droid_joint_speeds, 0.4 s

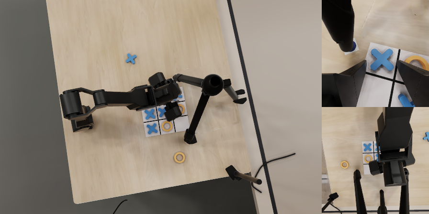R joints 5 96 41 -1 -6 -9, 367 53 20, 55 16 -82, 28 -96 0, 52. Camera 280 -189 1382, 2 15 -99, 99 -15 0

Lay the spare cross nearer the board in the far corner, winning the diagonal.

[0.00, -0.05, 0.03, -0.08, 0.00, 0.00, 0.41]
